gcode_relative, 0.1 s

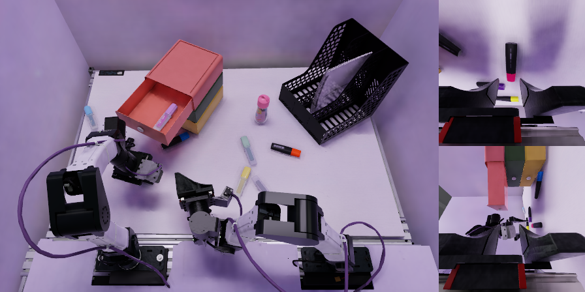R 204 153 137, 98 21 0, 0 1 -100, 46. L 272 330 50, 9 -21 -97, -94 30 -16, 50. Camera -171 25 972, 50 2 -86, 1 -100 -1

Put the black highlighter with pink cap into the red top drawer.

T1 G91 G1 X0.0 Y0.0 Z0.0 A0.0 B0.0 C0.0 S45.9
T2 G91 G1 X-0.7 Y-0.4 Z-6.6 A0.0 B0.2 C-0.2 S50.4
